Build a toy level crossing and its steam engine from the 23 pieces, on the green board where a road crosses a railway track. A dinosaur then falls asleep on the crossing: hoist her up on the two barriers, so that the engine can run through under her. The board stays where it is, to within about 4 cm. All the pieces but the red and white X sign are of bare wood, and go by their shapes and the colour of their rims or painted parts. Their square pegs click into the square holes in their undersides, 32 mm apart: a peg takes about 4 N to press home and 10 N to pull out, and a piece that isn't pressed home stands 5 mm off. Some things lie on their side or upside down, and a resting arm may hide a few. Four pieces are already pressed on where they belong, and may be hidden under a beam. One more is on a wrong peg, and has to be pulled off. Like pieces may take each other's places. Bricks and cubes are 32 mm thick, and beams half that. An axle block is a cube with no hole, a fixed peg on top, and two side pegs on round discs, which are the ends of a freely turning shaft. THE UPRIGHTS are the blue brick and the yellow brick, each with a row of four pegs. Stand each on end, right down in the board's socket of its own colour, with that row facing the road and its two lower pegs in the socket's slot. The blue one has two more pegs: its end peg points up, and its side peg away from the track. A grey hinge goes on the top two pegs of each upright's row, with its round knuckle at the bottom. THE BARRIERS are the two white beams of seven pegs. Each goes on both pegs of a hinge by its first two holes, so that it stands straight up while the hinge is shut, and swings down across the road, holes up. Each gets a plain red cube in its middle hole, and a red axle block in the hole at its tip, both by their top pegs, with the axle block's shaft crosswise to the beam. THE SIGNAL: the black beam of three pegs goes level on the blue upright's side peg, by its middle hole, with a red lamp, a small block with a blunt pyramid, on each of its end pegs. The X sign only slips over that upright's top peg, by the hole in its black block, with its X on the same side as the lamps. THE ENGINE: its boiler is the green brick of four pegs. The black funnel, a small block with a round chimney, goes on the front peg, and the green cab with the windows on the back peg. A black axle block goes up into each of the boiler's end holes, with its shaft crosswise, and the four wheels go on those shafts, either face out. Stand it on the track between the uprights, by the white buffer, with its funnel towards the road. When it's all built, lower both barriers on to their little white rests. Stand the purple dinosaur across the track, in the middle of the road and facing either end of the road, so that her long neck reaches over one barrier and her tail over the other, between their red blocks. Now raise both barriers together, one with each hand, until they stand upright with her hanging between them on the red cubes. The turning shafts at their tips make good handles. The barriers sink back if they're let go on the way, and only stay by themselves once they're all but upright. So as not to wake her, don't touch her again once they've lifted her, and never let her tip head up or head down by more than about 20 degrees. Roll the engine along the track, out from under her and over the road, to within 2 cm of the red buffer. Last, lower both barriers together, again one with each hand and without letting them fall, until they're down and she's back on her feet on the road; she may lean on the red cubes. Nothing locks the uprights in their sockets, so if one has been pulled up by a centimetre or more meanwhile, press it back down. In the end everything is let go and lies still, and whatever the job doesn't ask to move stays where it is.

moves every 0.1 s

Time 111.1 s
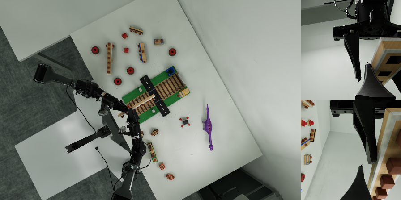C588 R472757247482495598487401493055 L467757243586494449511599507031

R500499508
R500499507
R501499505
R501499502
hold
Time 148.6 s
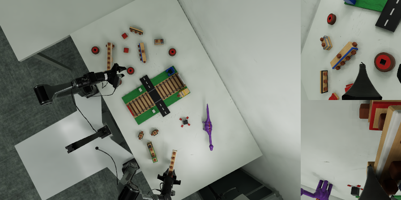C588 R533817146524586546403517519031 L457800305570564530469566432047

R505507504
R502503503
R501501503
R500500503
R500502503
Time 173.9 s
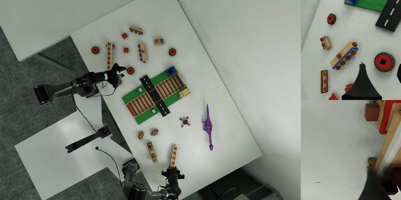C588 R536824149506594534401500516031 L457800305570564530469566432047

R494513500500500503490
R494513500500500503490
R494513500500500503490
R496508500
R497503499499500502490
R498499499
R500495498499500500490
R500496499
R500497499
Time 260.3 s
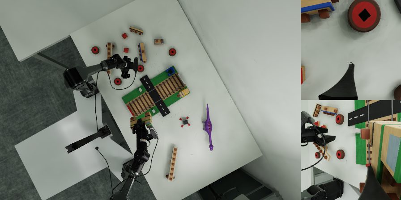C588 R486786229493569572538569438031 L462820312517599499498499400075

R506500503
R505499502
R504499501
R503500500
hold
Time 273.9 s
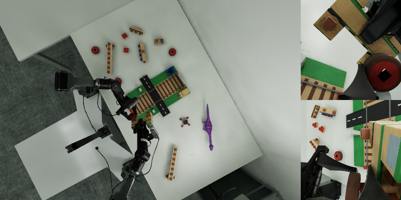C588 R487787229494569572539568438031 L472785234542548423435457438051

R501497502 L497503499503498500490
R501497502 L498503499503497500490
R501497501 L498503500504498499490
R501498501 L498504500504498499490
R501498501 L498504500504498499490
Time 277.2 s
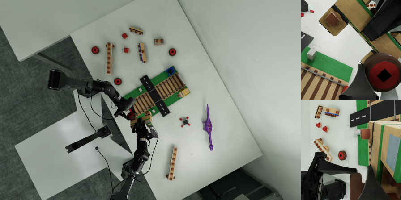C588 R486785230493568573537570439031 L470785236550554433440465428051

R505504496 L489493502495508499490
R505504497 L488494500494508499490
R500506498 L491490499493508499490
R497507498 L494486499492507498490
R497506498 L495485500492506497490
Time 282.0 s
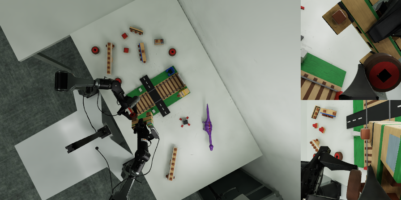C588 R487786229495569572539568438031 L473786235544548424442451435051

R500499502 L494500495
R500498502 L494500495
R500498502 L494500495
R500498502 L494499496
R500498501 L494500496500500501490
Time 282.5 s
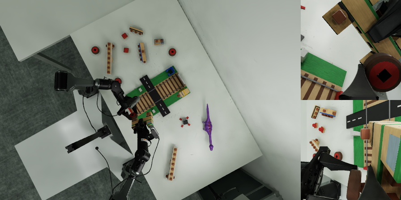C588 R487787229495569572539567438031 L473786235545549425442452434051

R500498501 L494500496501500500490
R500498501 L495500496502499500490
R501498501 L496500496503500500490
R501498501 L496500496503500500490
R501498501 L497501496503500500490
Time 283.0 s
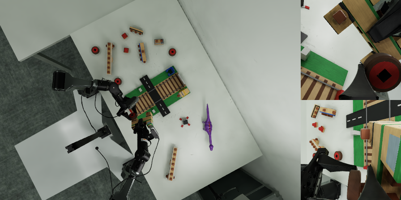C588 R487787229494570572539567438031 L473786235548551428444454431051

R501498501 L497500497503500499490
R501498501 L497501497503499499490
R501498502 L498501497504499499490
R501498501 L498501497504498500490
R501498501 L499501497504498500490
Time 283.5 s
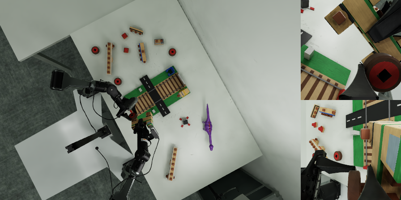C588 R487787229494570571539567437031 L473786235551553432446458427051

R501498502 L500500497504498499490
R501497502 L500500497505498499490
R501497502 L501501498505498499490
R501497502 L501500498504499499490
R501497502
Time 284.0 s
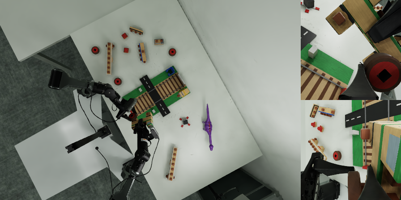C588 R487787229494570571540567437031 L473787234554556437449462423051

R501496503
R501496503
R501496503
R501496502
R501496502
R501496502
R501497502
R501497502
R500497502
R500497501
R500497501
R500497501
R500497501
R500497501
R500498501
R500498501
R500498501
R500498501
R499495502502501501490 L501504497
R498493504503501501490 L501506496501501501490
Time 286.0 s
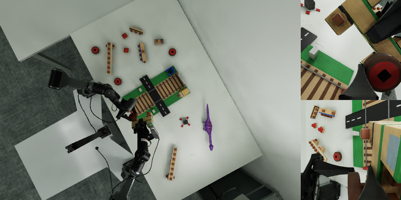C588 R488787229495570572539567437031 L473786234555556437449463422051

R498493504503501501490 L501506496
R497491504503501502490 L501508494501502502490
R497489505504501502490 L501510492501503503490
R496490505504501503490 L501510492501503503490
R496490505504501503490 L500508493501503502490
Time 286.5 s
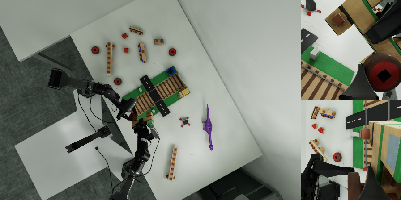C588 R488787229496569572540567438031 L473786234555556438449464422051

R496490505503501503490 L500507493501503502490
R496490505503502503490 L500507494501503502490
R496490505503502503490 L500507494500502502490
R496490505504502503490 L500507494500502502490
R496490505504501503490 L500507494501502502490
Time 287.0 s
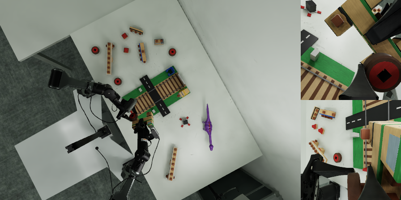C588 R488787229496569572540567438031 L474786234556555438449464422051

R496490504503501503490 L499507494501503502490
R495490504503501503490 L499508494500503503490
R495490504503501503490 L499508494501503503490
R495490504503501503490 L499508494501503503490
R495490504503501503490 L499508494500503503490
R495490504503501503490 L499508494501503503490
R495490504503501503490 L498508494501503503490
R496493503502501503490 L498506496500502503490
R496496501501500502490 L497504497500502503490
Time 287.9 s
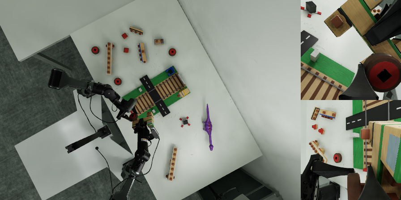C588 R488787229496569572540567438031 L474785234556555438449464422051

R496498500 L497503498500502503490
R497500499500499502490 L497502500500502503490
R497501499499499501490 L496501501501503502490
R497502498 L496501501501503502490
R497502498 L497502501
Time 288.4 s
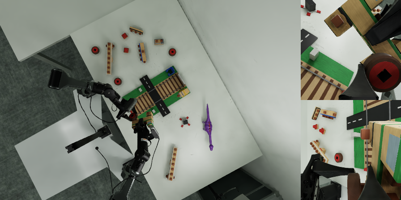C588 R488787230496569572539568438031 L473785234555555437449463422051

R498502498 L498503500
R499502497 L498503500
R499502497 L498503500
R499503497 L499503500
R499502497 L499503500
R500502497 L499503500
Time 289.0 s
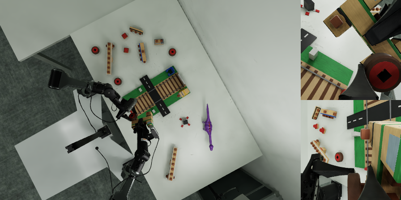C588 R487787230495569572539568438031 L473785234554556437448463423051

R500502498 L500503500
R501502498 L500502501
R501502499 L501502501
R500501499 L501502501
L501502501
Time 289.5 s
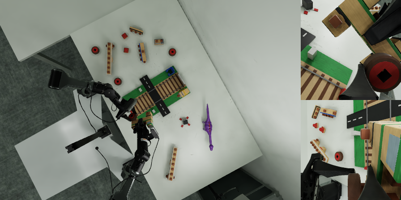C588 R487787229495569572539568438031 L472785234553556436448462424051

L501501501
hold
hold
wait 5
L498496504
L496492507
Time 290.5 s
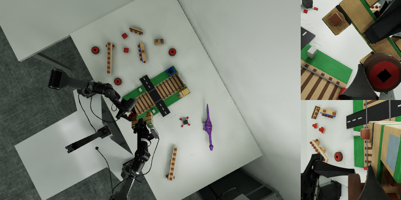C588 R487787229495569572539568438031 L472786234552557436448462423051

L493493506498502500490
L491492503496504500490
R500503499 L490492501494505499490
R500504499 L489492500493506499490
R500504498 L493492500494504498490
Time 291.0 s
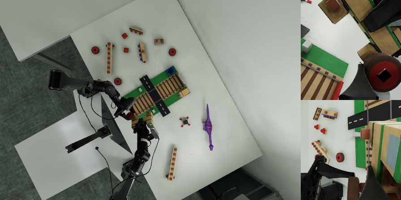C588 R487786230495568573538569438031 L469786235546556431445457428051

R500504498 L493491500494504498490
R499504498 L493492500494504498490
R499504499 L494492500495503498490
R499504499 L494493500494503498490
R499504499 L493493500493504499490
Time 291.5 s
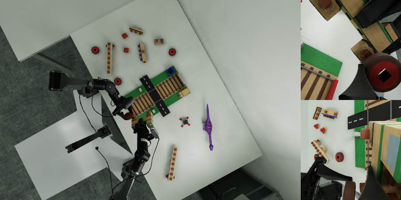C588 R487786229495569573539568438031 L466785235542552426442452434051

R499503499 L494493500494503498490
L497494499496502498490
L500494500
L501494501
L501494501
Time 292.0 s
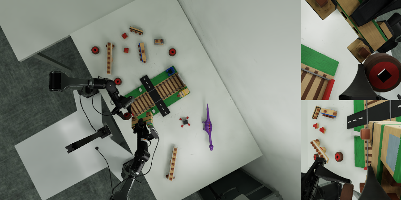C588 R487786229495569572539568438031 L465785235540549423440450437051

L501494500
L501495500
L500496500
L500497500
L500498500
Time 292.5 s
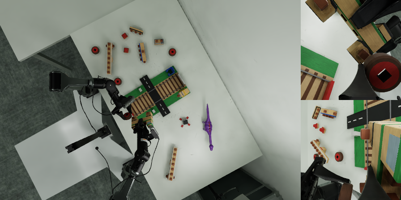C588 R487786229495569572539568438031 L465784235541548422440450437051

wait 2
L504499501
L508500503
L512500504500499499490
L514501504
L514502503
L513503503501499499490
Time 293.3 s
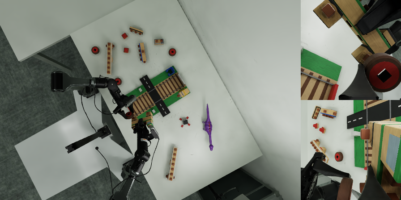C588 R487786229495569572539568438031 L468784237542547423440451437051

L511502503
L511503501
L512505500
L511505499501499499490
L510504500
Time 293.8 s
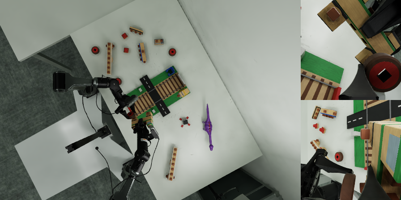C588 R487786229495569572539568438031 L470785237543547423439452437051

L508503501
L506503501
L506503501
L506503501
L505502501
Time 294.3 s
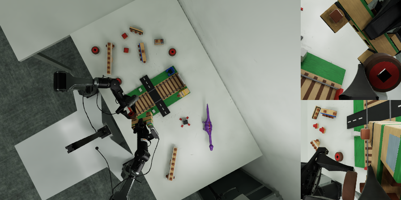C588 R487786229495569572539568438031 L472785237543547423439452436051

L503501500
hold
hold
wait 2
L499500499499501501490
L499500499499501502490
